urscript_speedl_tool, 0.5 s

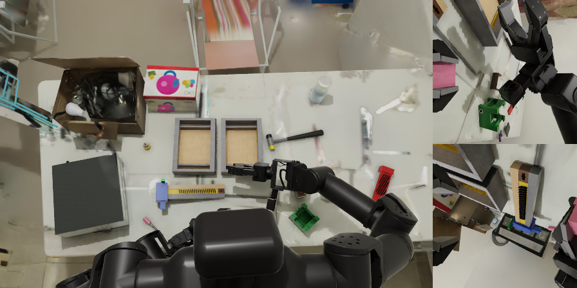R 42 1172 319, -96 22 19, -28 -87 -40, 57. L 28 1232 161, 85 27 46, 49 -7 -87, 30. Camera 1308, -1 94 33, 100 1 0

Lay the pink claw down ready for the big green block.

speedl(in_tool([0.000, 0.000, 0.000, 0.00, 0.00, 0.00]), a=5) # right
rq_move(117) # right
speedl(in_tool([-0.044, 0.015, 0.030, -0.05, 0.03, 0.14]), a=5) # left
rq_move(255) # left
